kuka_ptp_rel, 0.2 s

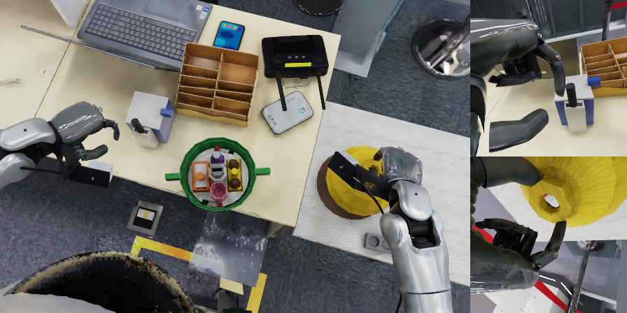R joints -23 -35 24 -92 39 26 27, 449 -344 152, 0 0 -100, 100 2 0, 51, tips 71 120 88, 20 173 114, 8 114 53, -11 115 52, -33 111 53. L joints -20 54 -35 -113 -27 -17 6, 345 254 209, 6 -35 -94, -80 54 -25, 24, tips 45 -113 92, 15 -139 114, -6 -101 57, -21 -103 55, -45 -99 55. Camera 157 -85 1002, 28 7 -96, 26 -97 0

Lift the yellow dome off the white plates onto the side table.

R: PTP_REL {A1 -0.28, A2 -2.98, A3 -2.81, A4 2.99, A5 -2.38, A6 0.89, A7 -4.05}
R: GRIP(4.3)
L: GRIP(26.6)
